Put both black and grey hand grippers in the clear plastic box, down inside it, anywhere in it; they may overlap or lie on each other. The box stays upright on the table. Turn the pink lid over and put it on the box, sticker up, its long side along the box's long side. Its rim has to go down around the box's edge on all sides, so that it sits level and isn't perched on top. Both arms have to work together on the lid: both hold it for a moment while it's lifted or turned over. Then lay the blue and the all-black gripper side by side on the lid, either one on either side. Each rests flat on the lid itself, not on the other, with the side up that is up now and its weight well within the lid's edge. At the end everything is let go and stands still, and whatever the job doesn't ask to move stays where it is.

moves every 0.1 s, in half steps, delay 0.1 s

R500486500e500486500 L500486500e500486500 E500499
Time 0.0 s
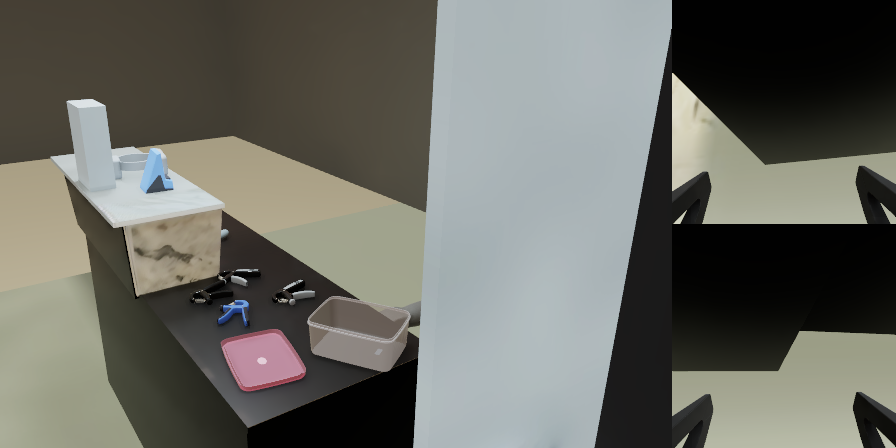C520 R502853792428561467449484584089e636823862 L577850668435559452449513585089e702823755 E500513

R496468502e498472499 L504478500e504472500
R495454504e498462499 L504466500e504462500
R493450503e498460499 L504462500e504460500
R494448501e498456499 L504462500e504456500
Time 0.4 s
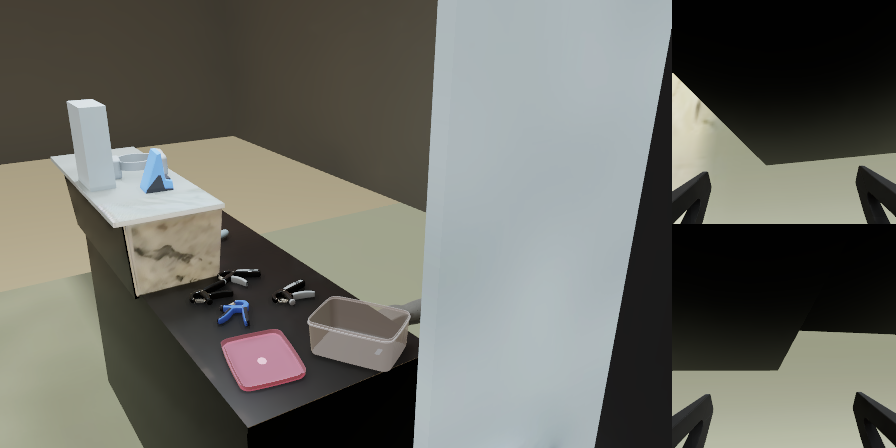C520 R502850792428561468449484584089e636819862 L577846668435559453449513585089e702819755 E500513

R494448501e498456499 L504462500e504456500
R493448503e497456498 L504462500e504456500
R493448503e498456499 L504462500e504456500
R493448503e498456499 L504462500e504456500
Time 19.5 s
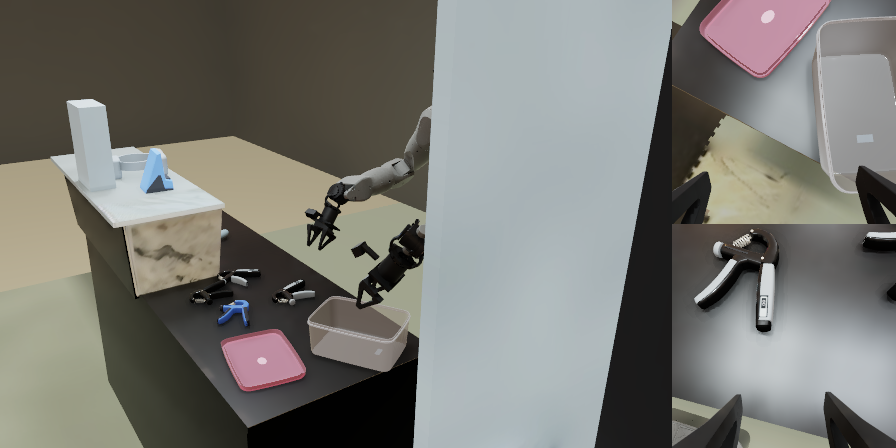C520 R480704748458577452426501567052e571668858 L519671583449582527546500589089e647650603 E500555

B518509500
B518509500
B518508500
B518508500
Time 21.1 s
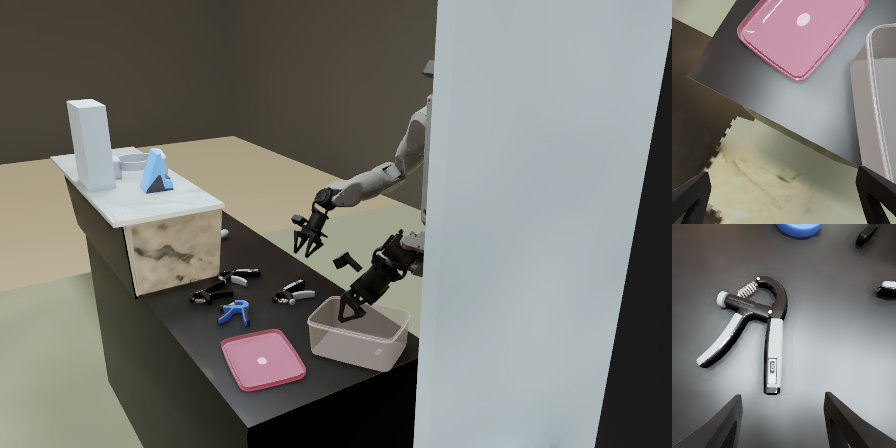C520 R469704731458577452426501567052e560668841 L508671566449582527546500589089e635650586 E500555

B518509500
B513507500
B509505500
B504502500
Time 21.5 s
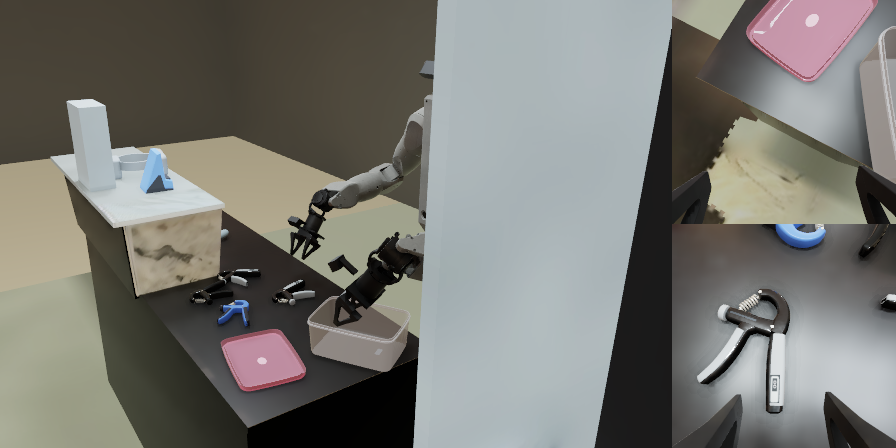C520 R467704728458577452426501567052e558668838 L505671562449582527546500589089e633650583 E500555

hold
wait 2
R491520487
R482542472
R472562461e453500480
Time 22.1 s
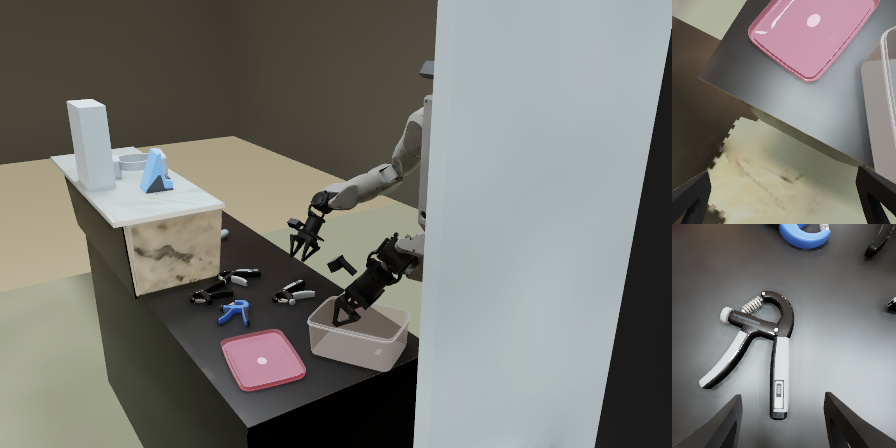C520 R467709725459578452425502567052e555669836 L505671562449582527547500589089e633650582 E500555

R462562459500502504500e444498477
R464550475
R464536487
R482538491e476494492
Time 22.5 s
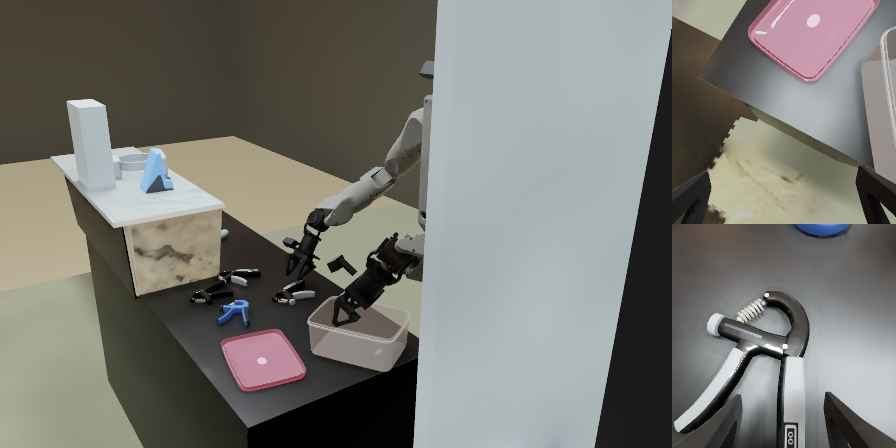C520 R462720719458577452426501567052e549670832 L505671562449582527547500589089e633650582 E500555

R497546493e478488501
R495538504
R485528509
R492512502
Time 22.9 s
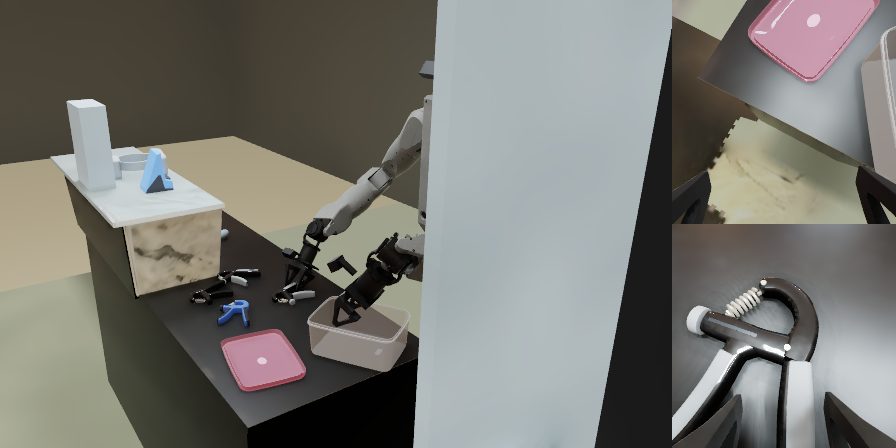C520 R461730718457577452426501567052e547670831 L505671562449582527547500589089e633650582 E500555

R497502501e492492502
Re492492505
R496498502
R493496503
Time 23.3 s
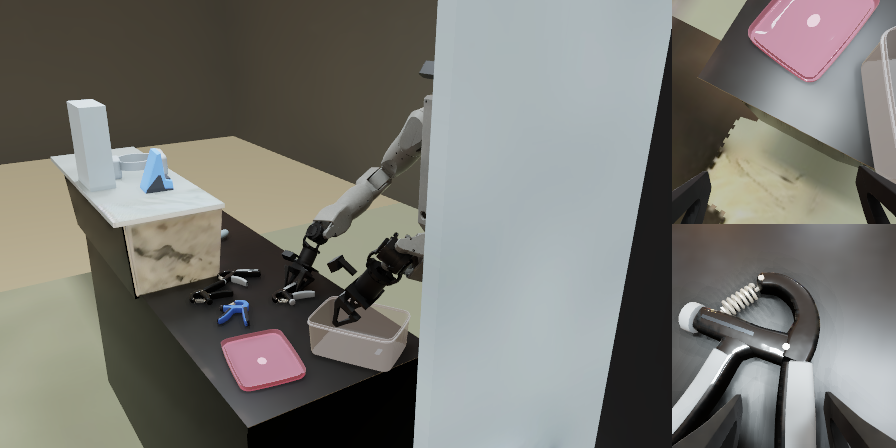C520 R462731717458577452426501567052e546670831 L505671562449582527547500589089e633650582 E500555

R494494501
R496496502
R499498502
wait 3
R500500500500500500460
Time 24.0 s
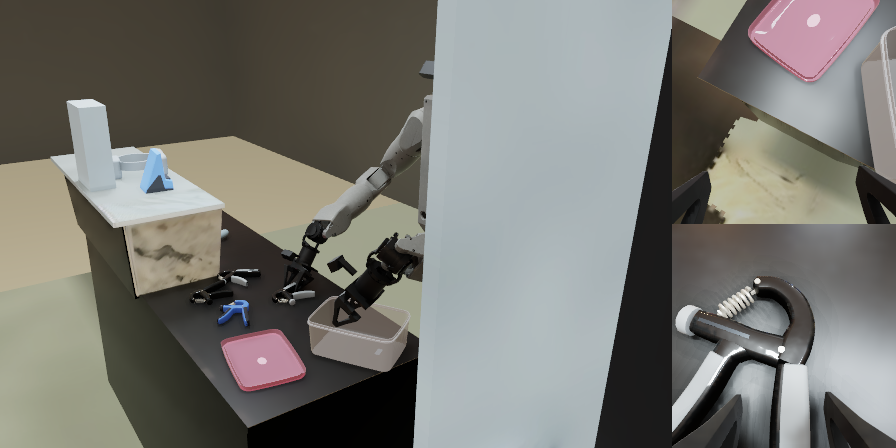C520 R461730717457577452426501567052e546670831 L505671562449582527547500589089e633650582 E500555

R500498500500500500460
R500498500500500500464
R500498500500500500478
R503498499500500500478
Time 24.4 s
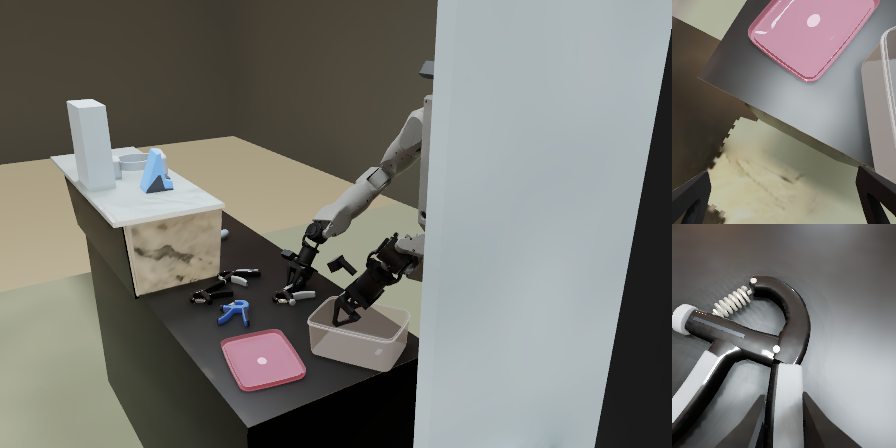C520 R461730717457577452426500567022e546670831 L505671562449582527547500589089e633650582 E500555

R503498499500500500478
R504468493
R506438490
R515396469499494502490
R519372451496488502490e453464511
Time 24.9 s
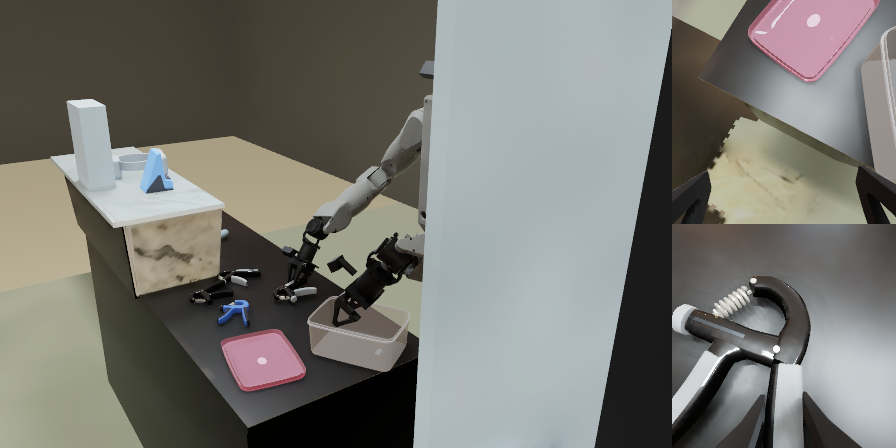C520 R463722717459578454426500567022e543668831 L505671562449582527547500589089e633650582 E500555

R538388417496472502490e425454500
R543406402499458506490
R548422386499452506490
R560430370497448505490e404474447
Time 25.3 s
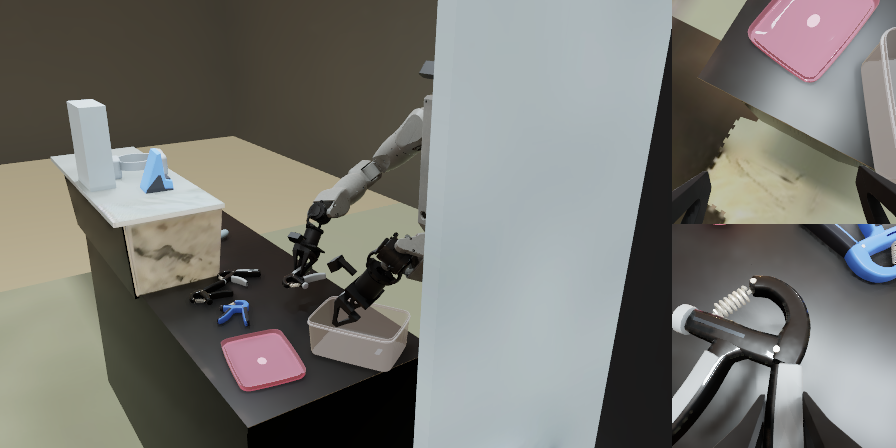C520 R470709704468578446415502552022e534663830 L505671562449582527547500588089e633650582 E500555

R568432358498442503490e393472430
R573430345498434503490e381470411
R581426326497426505490e370468388
R595426307497418505490e359466360
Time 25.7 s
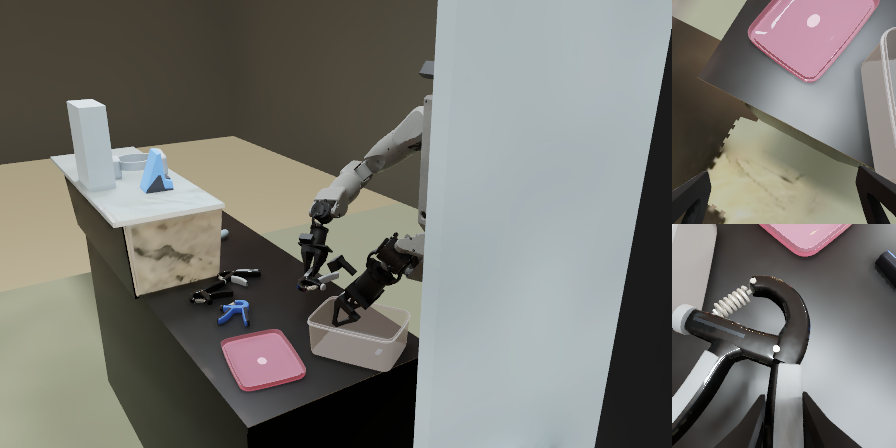C520 R480703686483578439405503530022e523662822 L505671562449582527547500588089e633650582 E500555

R611432286500408504490e350462333
R626432265500398504490e342456300
R639436245500388504490e336448268
R649440228500378507490e333438235
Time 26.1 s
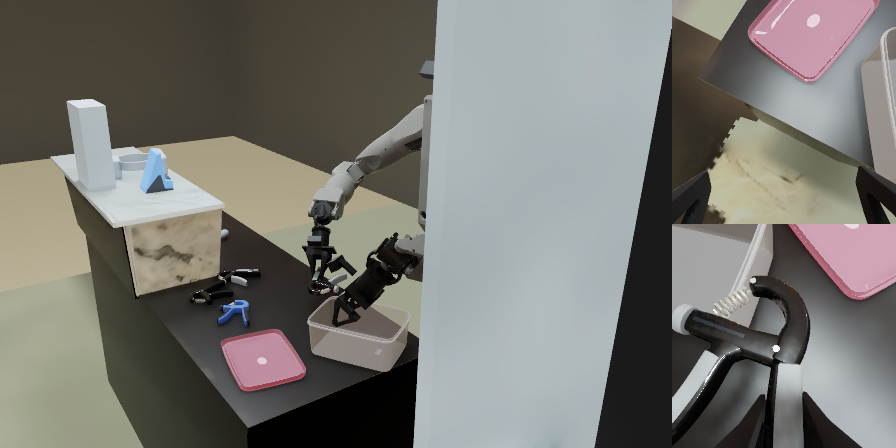C520 R487701674495577436401504513022e515661814 L505671562449582527547500588089e632650582 E500555

R661444214500370507490e336428204
R672448199501362510490e342418172
R674452201501360510490e354412156
R674456203503358511490e369406144
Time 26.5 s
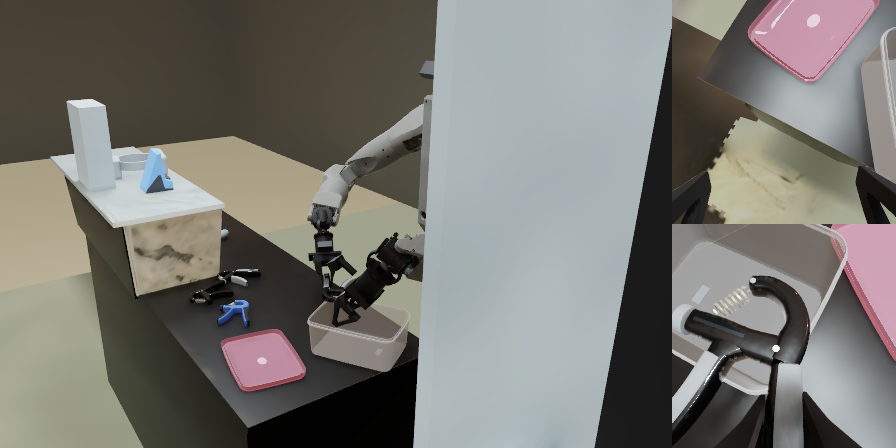C520 R497699655513575435401506488022e505660797 L505671562449582527547500588089e632650582 E500555

R663458225503366514490e387406157
R651460248505374515490e405406174
R631464287505390518490e422410215
R608466327505408518490e436416259
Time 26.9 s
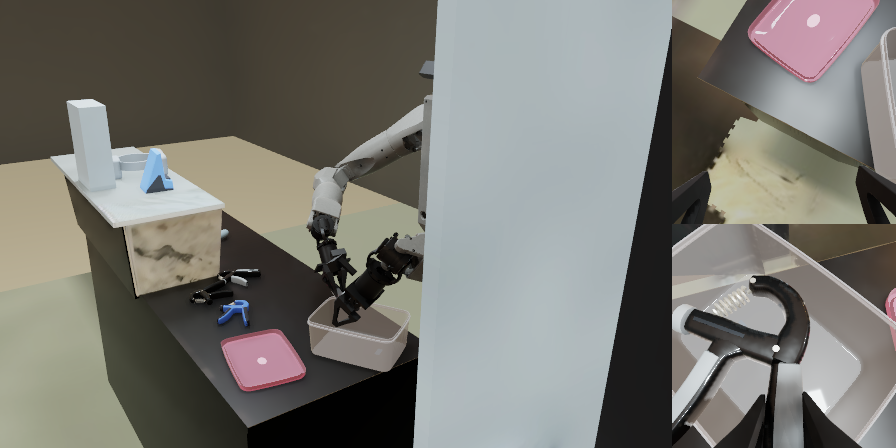C520 R508697635532573439409506460022e497657777 L505671562449582527547500588089e632650582 E500555

R584468366507426516490e451424307
R558470404505446515490e467438354
R534472434503464511490e479452402
R513472461499484506490e490472449
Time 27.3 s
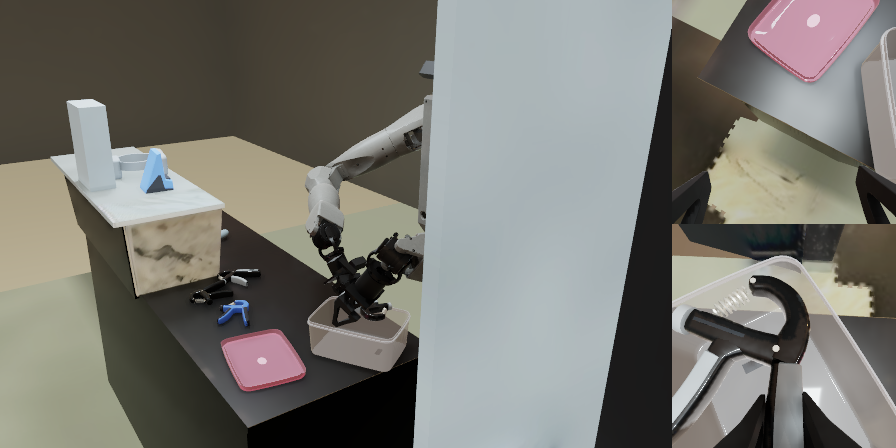C520 R518696620543577453425502434022e492650757 L505671562449582527547500589089e633650582 E500555

R501480484
R494494498
hold
R503496499
